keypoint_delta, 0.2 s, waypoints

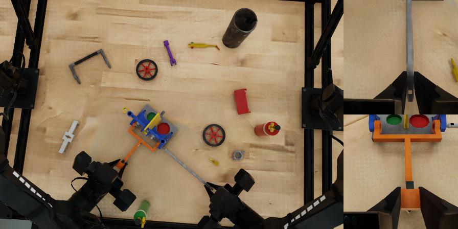R -148 707 -57, 45 71 54, 77 0 -64, 18. L 105 712 -118, -55 71 45, 64 1 77, 7. Camera 756, 0 99 12, 100 0 0

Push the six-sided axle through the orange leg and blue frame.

R500500500514500489486500512 L497500502496500496505500506
